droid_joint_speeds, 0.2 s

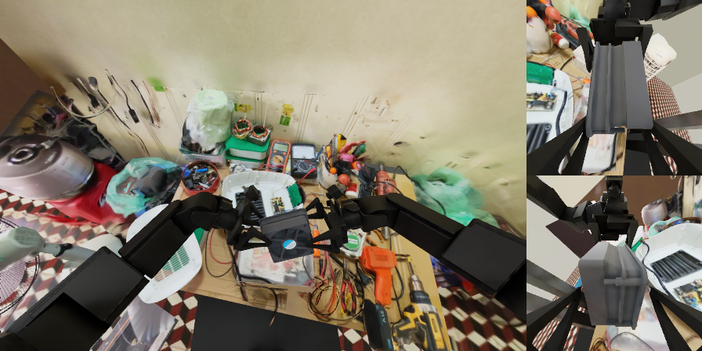R joints -19 37 53 -72 -53 68 13, 371 -90 206, -18 95 -24, 87 5 -49, 98. L joints 8 -22 -35 84 60 -54 -55, 361 13 204, -20 -87 -45, -86 -6 50, 66. Torso joints 60. Base. Camera 214 26 720, 53 -1 -85, 0 -100 1

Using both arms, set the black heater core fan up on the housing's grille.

[0.01, -0.03, 0.01, -0.02, 0.00, -0.02, 0.01, 0.41, 0.00, 0.00, 0.00, 0.00, 0.00, 0.00, 0.00, 0.76, 0.000, 0.000, 0.000, 0.00]
